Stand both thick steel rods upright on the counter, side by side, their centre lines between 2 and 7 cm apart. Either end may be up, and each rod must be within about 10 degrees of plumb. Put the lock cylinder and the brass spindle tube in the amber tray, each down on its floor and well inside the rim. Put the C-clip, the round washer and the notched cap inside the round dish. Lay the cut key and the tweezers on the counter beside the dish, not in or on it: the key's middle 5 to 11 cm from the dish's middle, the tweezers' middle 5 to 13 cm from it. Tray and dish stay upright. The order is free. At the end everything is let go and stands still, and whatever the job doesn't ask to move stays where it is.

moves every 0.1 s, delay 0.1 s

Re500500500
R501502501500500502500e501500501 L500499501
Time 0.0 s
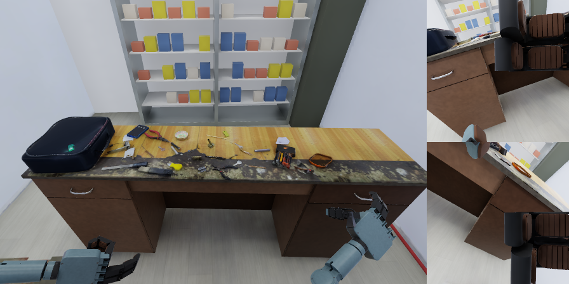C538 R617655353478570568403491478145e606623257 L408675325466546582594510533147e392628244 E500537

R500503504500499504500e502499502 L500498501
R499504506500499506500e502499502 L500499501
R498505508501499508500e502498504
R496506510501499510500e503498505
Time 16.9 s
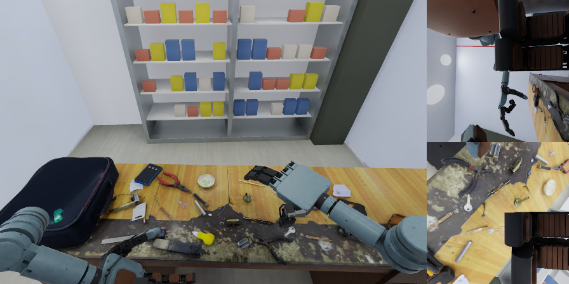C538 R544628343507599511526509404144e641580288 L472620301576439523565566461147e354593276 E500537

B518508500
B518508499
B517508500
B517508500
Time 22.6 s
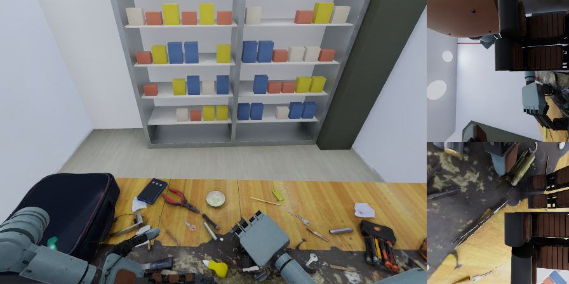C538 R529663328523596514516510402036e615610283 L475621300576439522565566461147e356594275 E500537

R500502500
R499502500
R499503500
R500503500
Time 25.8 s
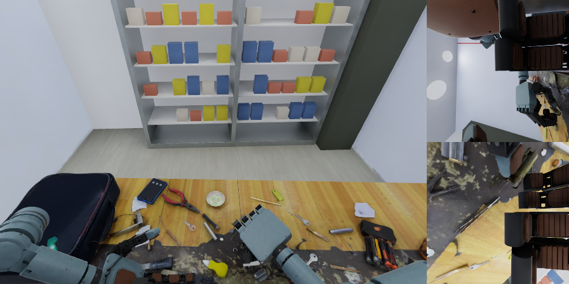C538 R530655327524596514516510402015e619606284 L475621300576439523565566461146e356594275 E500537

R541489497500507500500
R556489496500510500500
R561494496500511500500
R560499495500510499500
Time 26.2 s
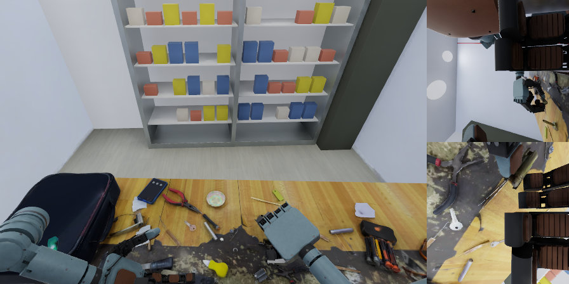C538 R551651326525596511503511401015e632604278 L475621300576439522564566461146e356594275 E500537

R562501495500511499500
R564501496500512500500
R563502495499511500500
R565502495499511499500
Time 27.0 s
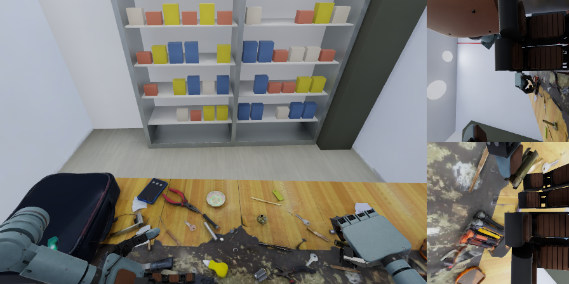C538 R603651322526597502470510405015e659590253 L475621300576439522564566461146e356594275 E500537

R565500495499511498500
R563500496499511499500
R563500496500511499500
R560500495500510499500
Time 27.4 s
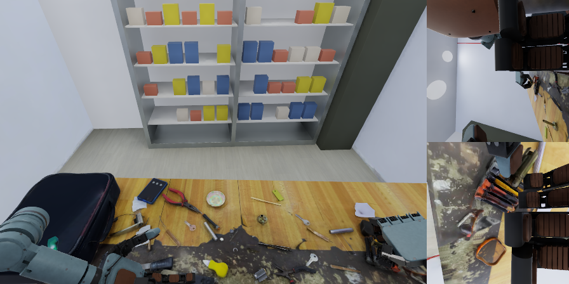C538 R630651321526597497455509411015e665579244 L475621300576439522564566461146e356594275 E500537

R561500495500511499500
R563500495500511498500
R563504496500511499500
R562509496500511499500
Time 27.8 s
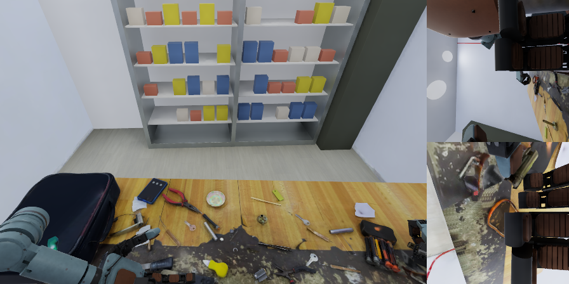C538 R657652319525596493441509420015e668572239 L475621300576439522564566461146e356594275 E500537

R546512497500508499500
R533515497500505499500
R522512498500503499500
R513508499500502499500
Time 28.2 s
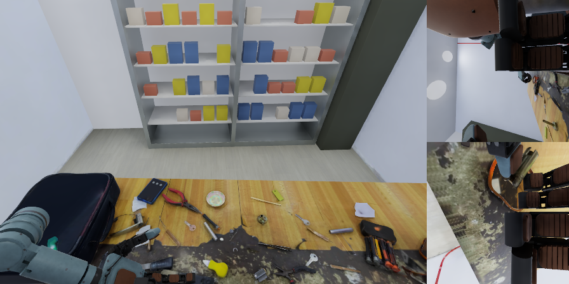C538 R673657318526596491434511426015e668572239 L475621300576439522564566461146e356594275 E500537

R506505499
hold
hold
hold
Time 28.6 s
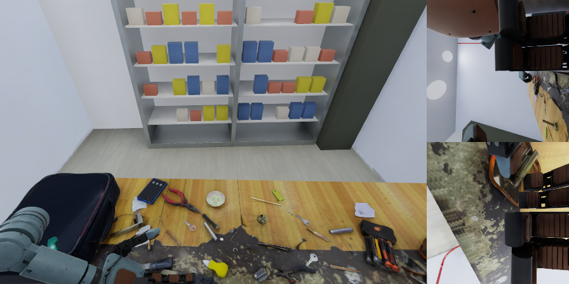C538 R674658318526596491433511426015e667574240 L475621300576439522564566461146e356594275 E500537

hold
R500504500
R499508500
R499510500
R499512500
R499509500
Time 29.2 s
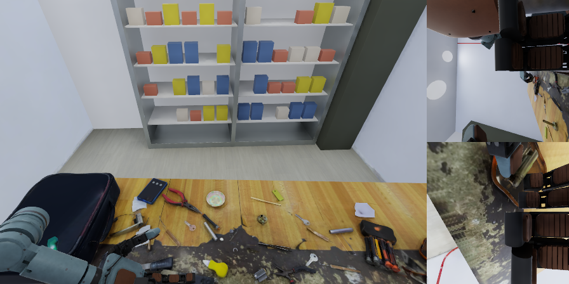C538 R674663318526596491433511426015e667576241 L475621300576439522564566461146e356594275 E500537

R500505499
R500502500
hold
hold
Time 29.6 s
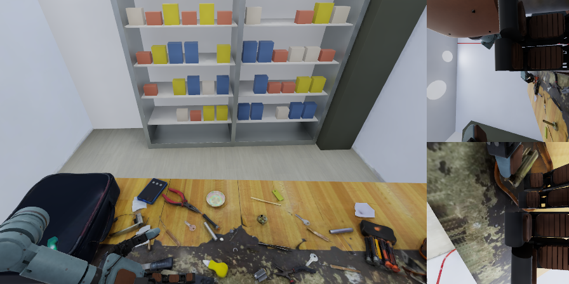C538 R674664318526596490433510426015e666577242 L475621300576439522564566461146e356594275 E500537

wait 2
R500501500
R500502500
R500502500
R500503500
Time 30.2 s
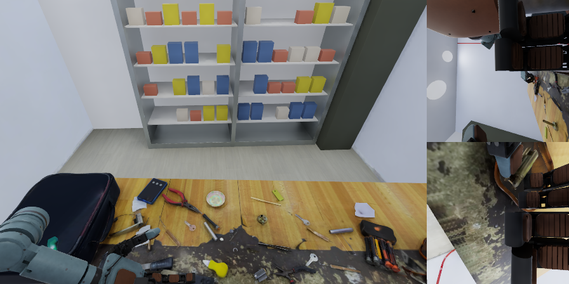C538 R674664318526596490433511426015e666578243 L475621300576439522564566461146e356594275 E500537

R500503500
R500500500
R500500500
R501500500
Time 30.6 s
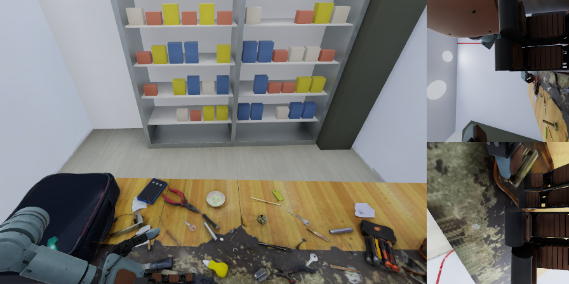C538 R674665318526596491433511426015e666578243 L475621300576439522564566461146e356594275 E500537

hold
R500499500500500500519
R500499500500500500519
R500499500500500500506
hold
R500499500
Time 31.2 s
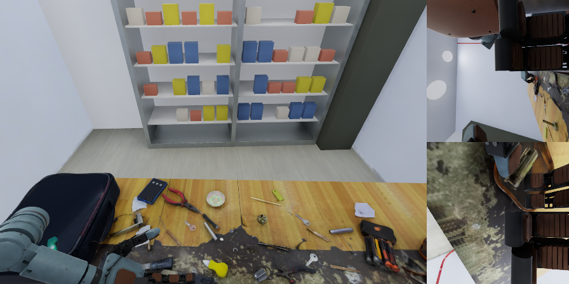C538 R674665318526596491433511426026e666578242 L475621300576439522564566461146e356594275 E500537

R500498500
R500488500
R500477500
R491477500500498501512
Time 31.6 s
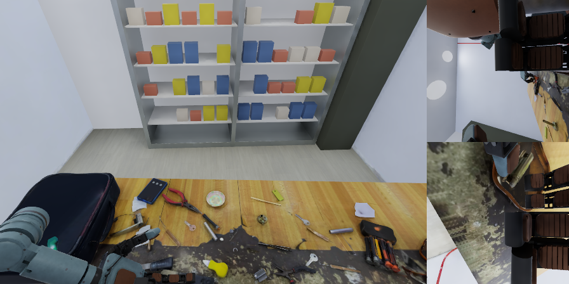C538 R674660318526596490434510426028e667575241 L475621300576439522564566461146e356594275 E500537

R481483499499496501512
R464482498499491501506
R450479498499487502500
R444487496499486503500
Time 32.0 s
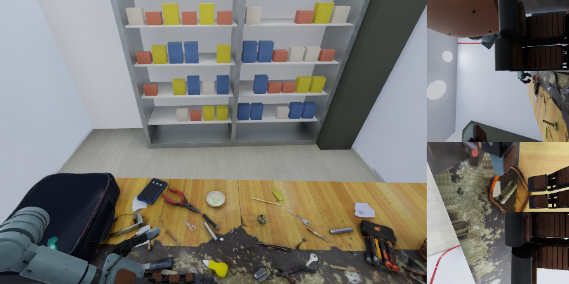C538 R659652317525596492444508418039e668569237 L475621300576439522564566461146e356594275 E500537

R443495496499486503500
R440499496498485503500
R440500496498484503500
R438500496499484503500
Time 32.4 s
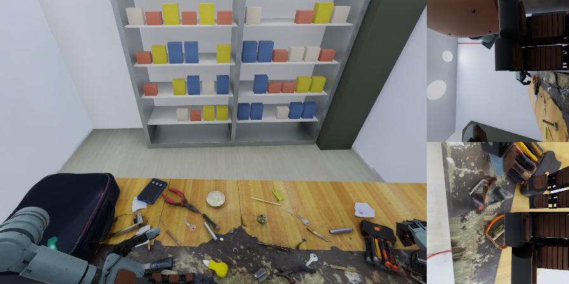C538 R634650316523597495464504407039e668570237 L475621300576439522564566461146e356594275 E500537

R439499497499485503500
R440500497498485503500
R441499497498485503500
R440499497499485503500
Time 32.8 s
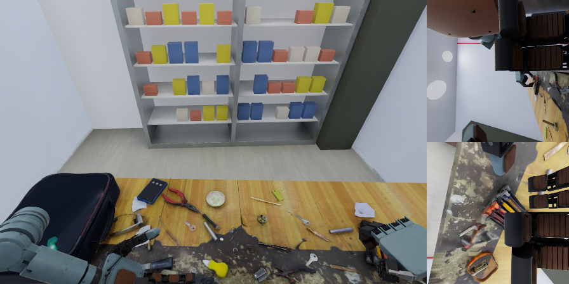C538 R608651314521598498486501401039e666576242 L475621300576439522564566461146e356594275 E500537

R438499497499485503500
R437499497499484504500
R436498497499484504500e488525517
R440498497498485503500e486525518
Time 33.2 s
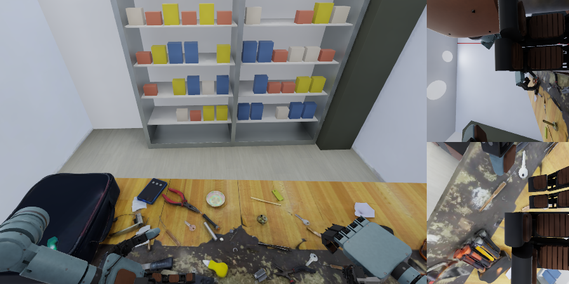C538 R581651312518598501510499401039e662585250 L475621300576439522564566461146e356594275 E500537

R440499496498485503500
R439499497499485503500
R438497498499485504500
R438501497499484503493
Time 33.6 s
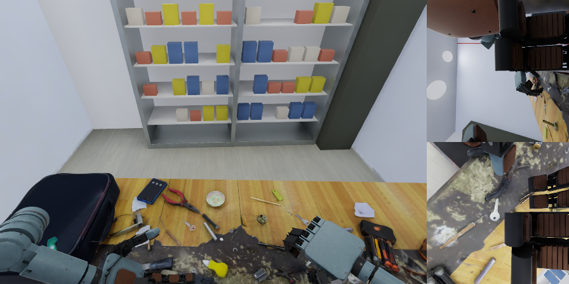C538 R555651310513599501532497405039e653594261 L475621300576439522564566461146e356594275 E500537

R439505498499484503493
R452509498499488502500
R464512499500491501500
R476509499500494501500e484512505
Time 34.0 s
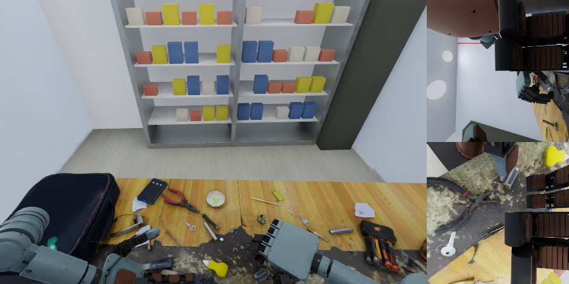C538 R534655309510599502550497413032e643600273 L475621300576439523565566461146e356594275 E500537

R485507499500496501500e490509501
R493503499
hold
hold
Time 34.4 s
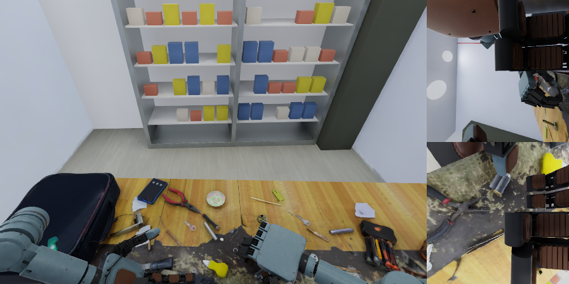C538 R531657309509600502553497415032e639602274 L475621300576439522564566461146e356594275 E500537

hold
R502502501
R504504502
R507507503
R510510504
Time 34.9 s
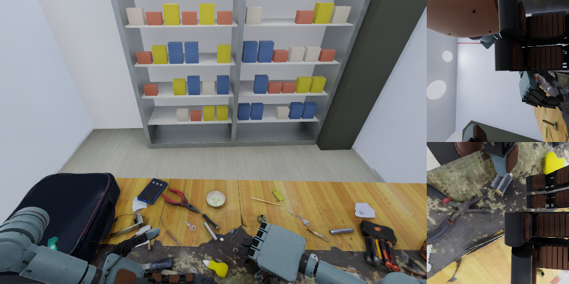C538 R532658310509600502553497415032e640603273 L475621300576439522564566461146e356594275 E500537

R507509504
R504509502
R502506501
R501504500
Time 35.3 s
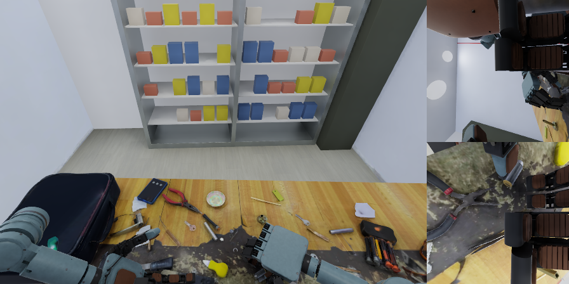C538 R534662311509600502553497415032e641604271 L475621300576439522564566461146e356594275 E500537

hold
hold
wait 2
R500501500
R500502500
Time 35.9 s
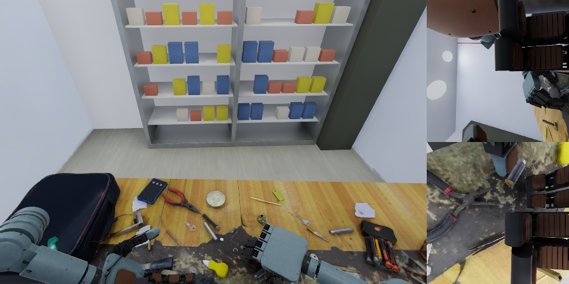C538 R534662311509600502553497415032e641604270 L475621300576439522564566461146e356594275 E500537

R500502500
R500502500
R500503500
R500503500
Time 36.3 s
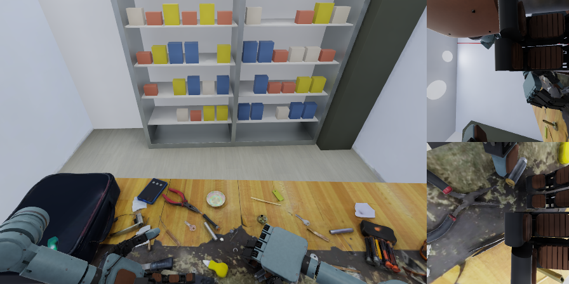C538 R534663311509600502553497415032e641605270 L475621300576439522564566461146e356594275 E500537

R500503500
R500503500
R500502500
R500502500
